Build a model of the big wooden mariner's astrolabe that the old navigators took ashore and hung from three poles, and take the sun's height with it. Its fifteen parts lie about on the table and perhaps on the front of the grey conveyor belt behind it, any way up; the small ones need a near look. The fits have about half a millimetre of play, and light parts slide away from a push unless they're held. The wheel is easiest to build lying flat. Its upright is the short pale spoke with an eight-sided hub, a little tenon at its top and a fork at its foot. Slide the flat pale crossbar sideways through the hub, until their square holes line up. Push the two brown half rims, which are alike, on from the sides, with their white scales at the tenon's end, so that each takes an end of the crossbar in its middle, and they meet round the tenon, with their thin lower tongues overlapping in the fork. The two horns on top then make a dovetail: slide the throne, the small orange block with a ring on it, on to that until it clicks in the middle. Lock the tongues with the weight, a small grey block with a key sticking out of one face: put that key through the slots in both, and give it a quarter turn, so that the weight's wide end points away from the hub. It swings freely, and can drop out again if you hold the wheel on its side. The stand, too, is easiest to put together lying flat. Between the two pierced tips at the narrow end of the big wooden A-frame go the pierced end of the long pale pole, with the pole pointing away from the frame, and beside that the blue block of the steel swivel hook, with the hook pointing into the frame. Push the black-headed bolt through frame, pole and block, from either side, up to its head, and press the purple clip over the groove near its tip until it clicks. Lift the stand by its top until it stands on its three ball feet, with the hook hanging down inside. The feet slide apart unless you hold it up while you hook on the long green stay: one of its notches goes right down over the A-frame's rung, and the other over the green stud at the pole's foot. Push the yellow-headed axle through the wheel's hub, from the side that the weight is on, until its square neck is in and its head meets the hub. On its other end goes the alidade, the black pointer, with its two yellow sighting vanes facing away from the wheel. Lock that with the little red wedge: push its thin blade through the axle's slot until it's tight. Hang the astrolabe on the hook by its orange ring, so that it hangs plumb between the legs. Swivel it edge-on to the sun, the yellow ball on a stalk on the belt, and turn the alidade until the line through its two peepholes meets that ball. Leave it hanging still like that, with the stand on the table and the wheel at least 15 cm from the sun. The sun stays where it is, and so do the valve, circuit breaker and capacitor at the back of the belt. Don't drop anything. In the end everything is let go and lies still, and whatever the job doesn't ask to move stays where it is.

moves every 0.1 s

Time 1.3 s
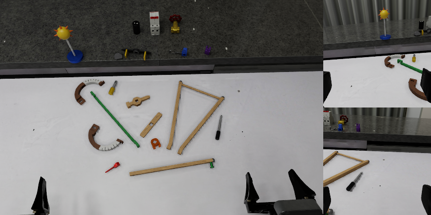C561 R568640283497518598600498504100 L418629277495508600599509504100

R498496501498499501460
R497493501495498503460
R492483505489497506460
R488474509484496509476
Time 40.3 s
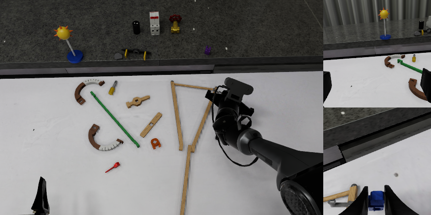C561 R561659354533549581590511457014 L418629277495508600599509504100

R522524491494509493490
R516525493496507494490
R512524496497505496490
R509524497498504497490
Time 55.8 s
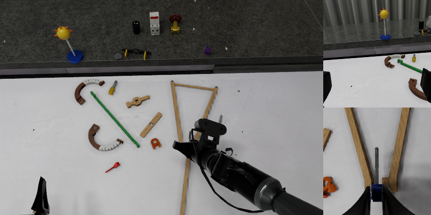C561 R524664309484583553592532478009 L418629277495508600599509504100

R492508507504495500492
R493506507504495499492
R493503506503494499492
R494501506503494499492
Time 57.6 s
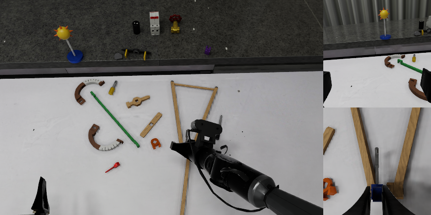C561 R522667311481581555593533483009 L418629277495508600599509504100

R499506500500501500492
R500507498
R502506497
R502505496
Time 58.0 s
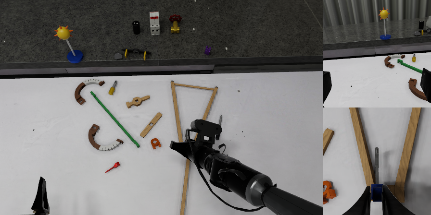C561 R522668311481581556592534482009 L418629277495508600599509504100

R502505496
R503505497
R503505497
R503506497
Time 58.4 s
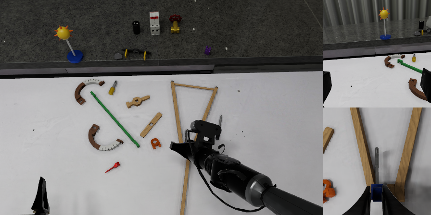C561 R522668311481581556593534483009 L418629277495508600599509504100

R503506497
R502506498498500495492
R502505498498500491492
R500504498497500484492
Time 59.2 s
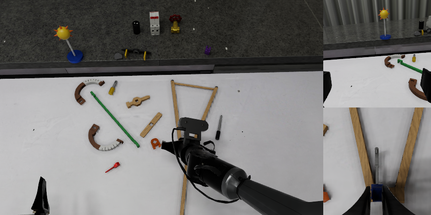C561 R520668313499585553598512482009 L418629277495508600599509504100

R504510494496501487492
R505511493496500492492
R505512493497500494492
R505512493497500495492
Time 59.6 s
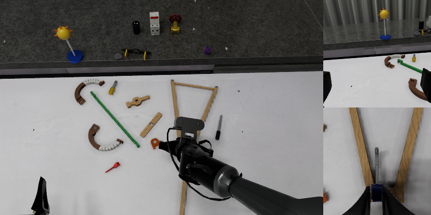C561 R519668313504585553598507482009 L418629277495508600599509504100

R505512493497500496492
R505512493497500496492
R505512493497500496492
R505512493497500496492
R505512493497500496492
R505512493497500496492
R505512493497500496492
R505512493497500496492
R505512493497500496492
R505512493497500496492
R505512493497500496492
R505512493497500496492
R505512493497500496492
R505512493497500496492
R505511493497500498492
R505510493498500500492
R506507493498501505492
R507504492499501510492
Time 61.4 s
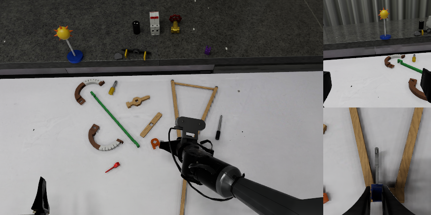C561 R519668313500585553598511482009 L418629277495508600599509504100

R507502492500501514492
R506499493500502516492
R506497494500502514492
R505494495501502513492
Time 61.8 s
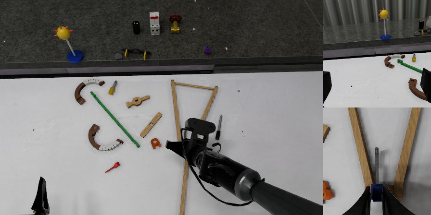C561 R521669312487584553594527480009 L418629277495508600599509504100

R503493496501501510492
R501494498501501508492
R501496498501501504492
R501497498
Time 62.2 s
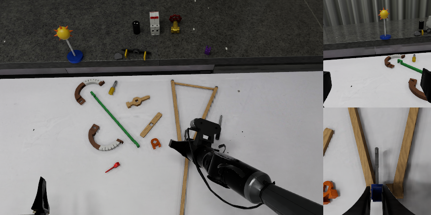C561 R521668311481582554591535479009 L418629277495508600599509504100

R501497498
R500497498
R500498498
hold
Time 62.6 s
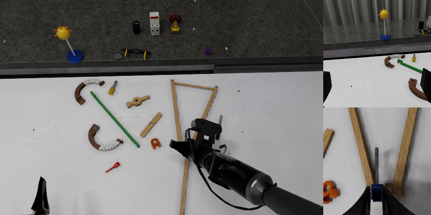C561 R521667311481582554591535479009 L418629277495508600599509504100

hold
hold
hold
R499502501499499501492
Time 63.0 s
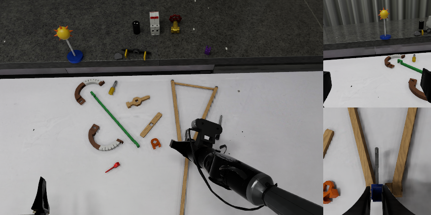C561 R521667311481582554591535479009 L418629277495508600599509504100

R500503502498499502492
R500505502498498502492
R500506503
R500506502
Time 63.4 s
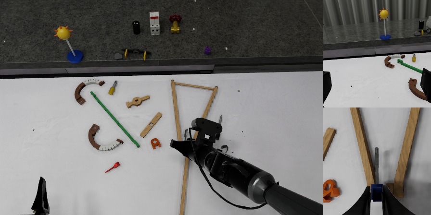C561 R521667311478582553591537481009 L418629277495508600599509504100

R501507501
R501506501
R502505502
R502505502
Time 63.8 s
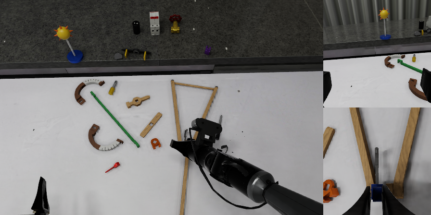C561 R521668311478582553591537480009 L418629277495508600599509504100

R502506501
R501507500
R500507500
R500507501499501497492
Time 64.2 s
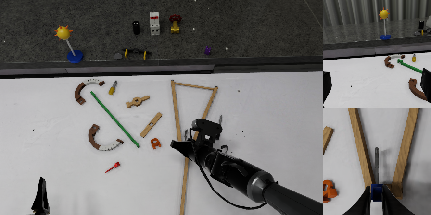C561 R522669311478582553591537480009 L418629277495508600599509504100

R499507501498501495492
R498506501497501488492
R497504502496501483492
R498504502496501480492
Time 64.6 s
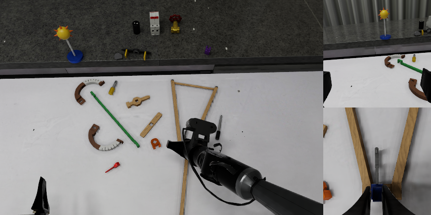C561 R520670312489585551595525479009 L418629277495508600599509504100

R499504502496501479492
R500505501496501483492
R502506500497501486492
R503506499497500491492
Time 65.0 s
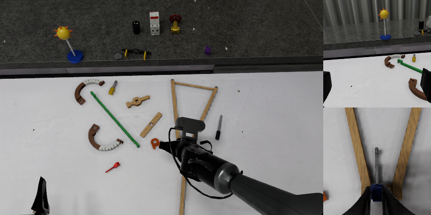C561 R519671312502587549597510479009 L418629277495508600599509504100

R504505499498500494492
R505503500499500496492
R505503500499501496492
R505503500499501496492
R505502500499501496492
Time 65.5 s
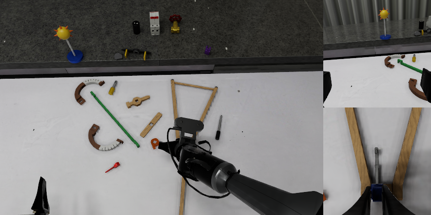C561 R518671312503587549598508479009 L418629277495508600599509504100

R505502500499501496492
R504502499499500497492
R504502499
R504502499
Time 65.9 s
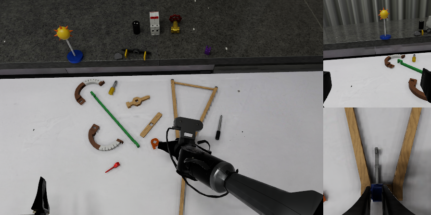C561 R518671312504587548598507479009 L418629277495508600599509504100

R503502499
R503502499
R503502499
R503502499
R502501499
R502501499
R502501499
R502501499
R502501499
R501501499
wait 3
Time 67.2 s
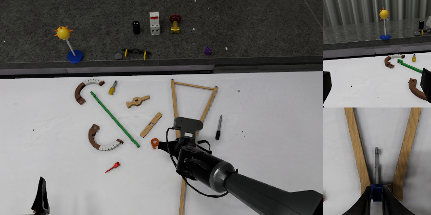C561 R519671312505587548598506480009 L418629277495508600599509504100

hold
R501501500500500500514
R501501500500500500511
R500500500500500500507
R497496502
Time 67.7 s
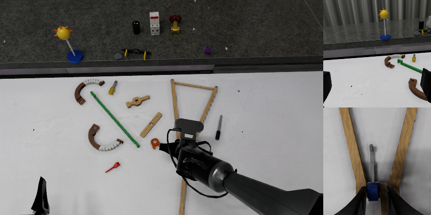C561 R520673311507588547598504479019 L418629277495508600599509504100

R496495503
R496496503
R496490499502499500500
R496484496502499499500
R498472492502499497500
R500463490502500496500
R512465497503501498500
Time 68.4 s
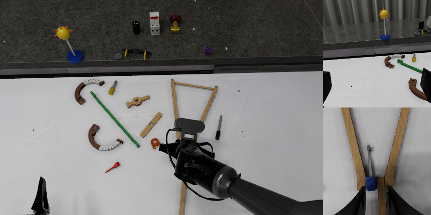C561 R521665309510587548598501479019 L418629277495508600599509504100

R524471505503503501500
R530478510503503502500
R538489510501504501500
R539498509500504501500
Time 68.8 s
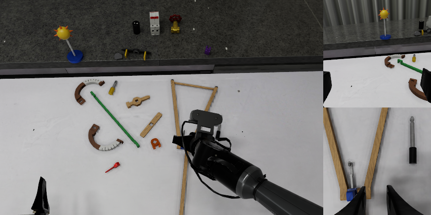C561 R532659312512586549596502473019 L418629277495508600599509504100

R536502508499503501500
R523502507
R516504505500500501500
R513507504499500501500
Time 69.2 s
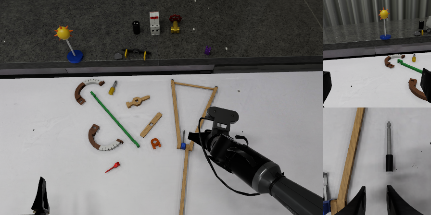C561 R542660313514587547595501470019 L418629277495508600599509504100

R511508504
R509507504499500501500
R506506503
R505506503
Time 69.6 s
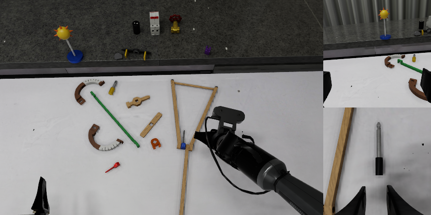C561 R546661314515588545595500468019 L418629277495508600599509504100

R502506502
R501506502500499502523
R501506503500500501523
R502507503499500501511
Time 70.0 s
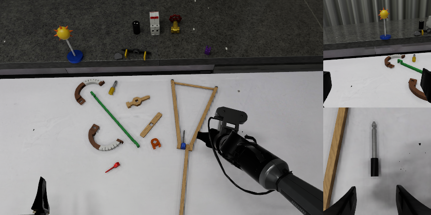C561 R548662314515588545594501467041 L418629277495508600599509504100

R502507502
R500506502
R498505502
R496505502
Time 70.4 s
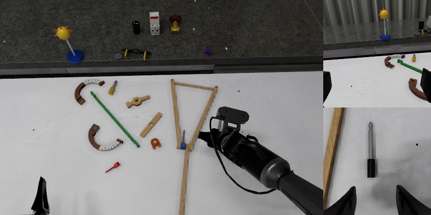C561 R549663314515589544594500467041 L418629277495508600599509504100

R496505502
R496505502
R496504502
R497503502
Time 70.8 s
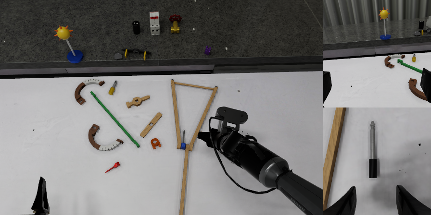C561 R548664314514589544595501468041 L418629277495508600599509504100

R498502501
hold
hold
hold
hold
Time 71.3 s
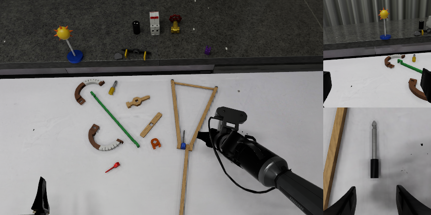C561 R548664314514589544595501468041 L418629277495508600599509504100

R501506502500500500487
R501512505500500501487
R501517509500500501493
R502517511
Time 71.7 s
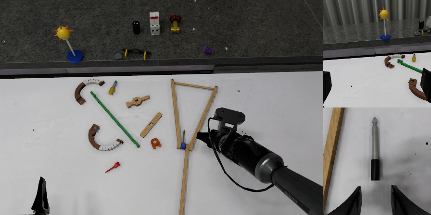C561 R548668316513589543595501468029 L418629277495508600599509504100

R502515510
R502511508
R502509507
R502507506
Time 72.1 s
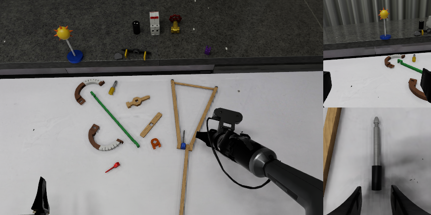C561 R548673318513589543595502469029 L418629277495508600599509504100

R502506506
R503505505
R502504505
R502503504
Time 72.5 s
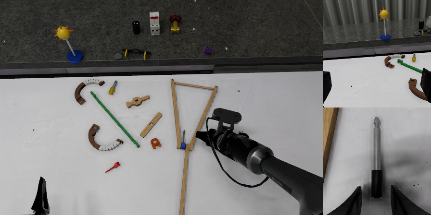C561 R549676319513589543595502469029 L418629277495508600599509504100

R502503504
R502501503
R502499502
R501498501
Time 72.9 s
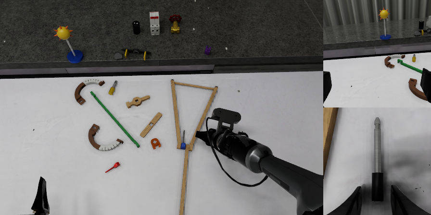C561 R549677320512589543595502469029 L418629277495508600599509504100

R502498501
R502498501
R501498501
R501498500501501499471
R501498500501501499471
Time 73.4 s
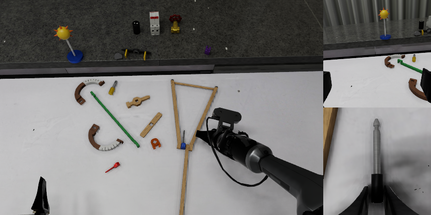C561 R549676320513589544595502468013 L418629277495508600599509504100

R501499500500500499486
R500499499500500499489
R500499499500499499489
R499499499500499499489
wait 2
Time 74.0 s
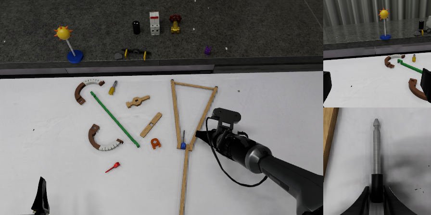C561 R549676320513589544595502468012 L418629277495508600599509504100

hold
hold
hold
R500492500 L502499501498501501460
R500485500 L503497502496502502460
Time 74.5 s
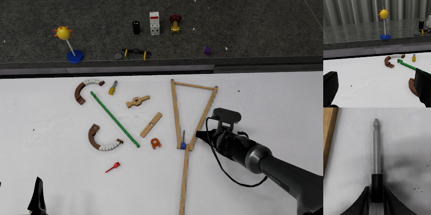C561 R549676320514589544595501469012 L418630277495509599599509504075

R504475496500498500490 L508494506491505505460
R506467494500497500490 L513487509487507508460
R513467487498494498490 L516478512487510510462
R519470480496492497490 L517475514489510510480
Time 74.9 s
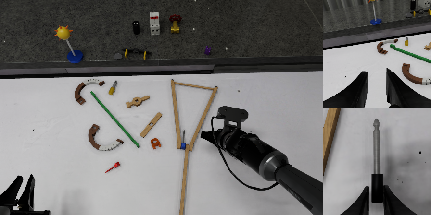C561 R552666316514589543596498474012 L421631280502526597599515494018

R517478482496492497490 L514479512492509508494
R516485476494489497490 L516480515491510509500
R516488471492486497490 L520481518489512509500
R514490467490482498490 L524480522489515510500
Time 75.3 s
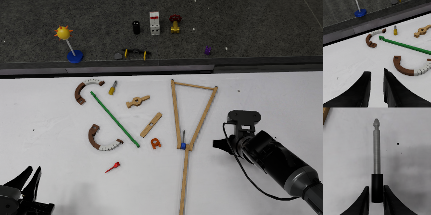C561 R558659307512591539599492488012 L427629285510541591595523479015

R511493467489480499490 L527481523489516510500
R505496470490478500490 L530484524489518508500
R501498473491478501490 L532486524489519507500
R497500477492477503490 L535489525490520506500
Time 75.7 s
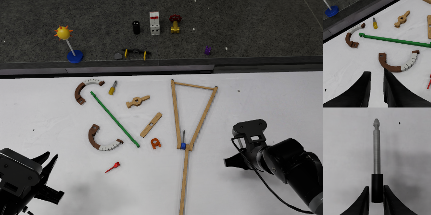C561 R561656297505595531599490513012 L436628292521557579586528457015

R494502479492477504490 L537490525490520505500
R492503483493477505490 L539492524491520504500
R490504486493477505490 L542494523491521504500
R488504490495477506490 L543495521492521502500
